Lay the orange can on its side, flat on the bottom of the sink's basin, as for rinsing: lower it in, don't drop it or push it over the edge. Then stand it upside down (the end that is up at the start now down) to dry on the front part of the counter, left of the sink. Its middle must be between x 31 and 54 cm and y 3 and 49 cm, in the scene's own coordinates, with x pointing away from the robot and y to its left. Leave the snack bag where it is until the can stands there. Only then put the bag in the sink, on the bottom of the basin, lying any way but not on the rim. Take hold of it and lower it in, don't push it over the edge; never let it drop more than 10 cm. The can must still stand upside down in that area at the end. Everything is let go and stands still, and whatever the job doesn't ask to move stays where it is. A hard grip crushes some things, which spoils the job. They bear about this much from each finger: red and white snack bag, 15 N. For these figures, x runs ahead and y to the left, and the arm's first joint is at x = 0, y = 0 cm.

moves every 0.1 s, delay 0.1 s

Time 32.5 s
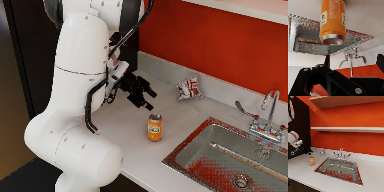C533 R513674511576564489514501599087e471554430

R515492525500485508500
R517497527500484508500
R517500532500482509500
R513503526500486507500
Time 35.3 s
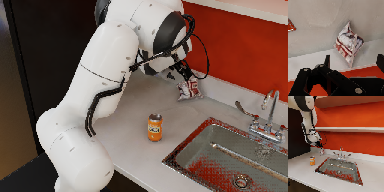C533 R539672557532587539435490575087e497565432

R501513510500501505500
R500513509500502504500
R500512508500502504500
R500512508500502504500
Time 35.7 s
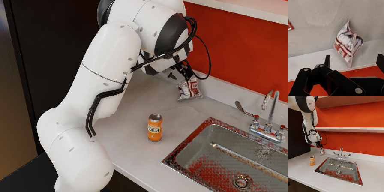C533 R540672558531587539435489575087e498567432

R500511507500502504500
R500508505
R500504503
hold
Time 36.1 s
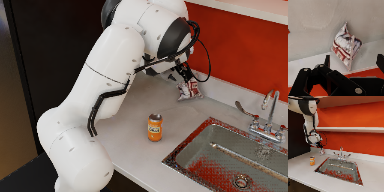C533 R540676560528588539436486576087e500569434

R501499499
R500498497
R500498497
R500499497
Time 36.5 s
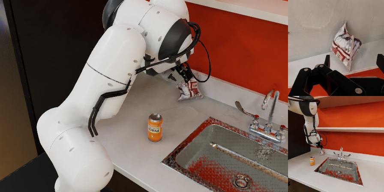C533 R540676560528588539436487576087e500569434

R500498497
R500498497
R500498498
R500498498
R500498498
R500498498
R500499498
R499500498
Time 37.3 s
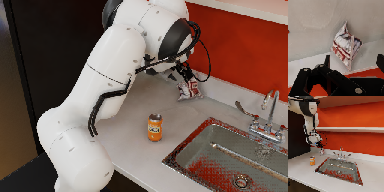C533 R540675560528588539436487576087e500569434

R499501498
R499501498
R499501498
R498504499500500500460
R498506501500500501460
